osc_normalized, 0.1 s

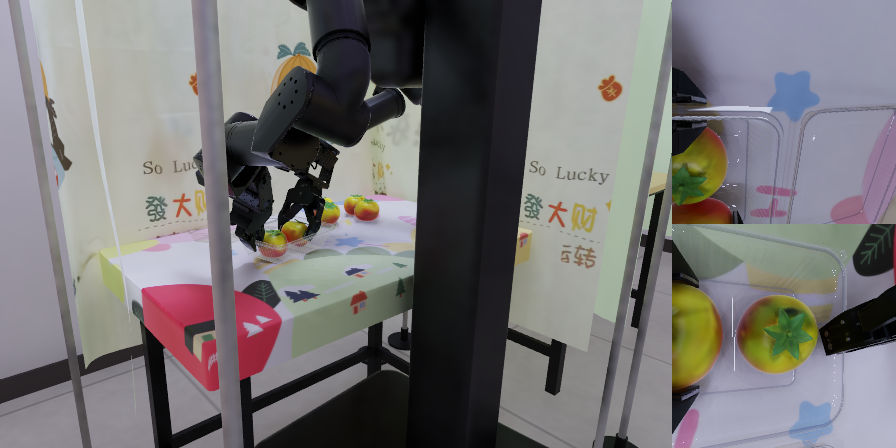R 265 92 31, -7 46 -88, 99 16 0, 75. L 245 227 47, 39 -32 -86, 14 -90 40, 12. Camera -656 837 404, 69 -67 -28, -69 -72 0

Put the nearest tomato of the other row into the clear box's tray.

[-0.005, -0.006, -0.006, 0.000, 0.000, 0.000, -0.59, 0.000, 0.000, 0.000, 0.000, 0.000, 0.000, 0.90]
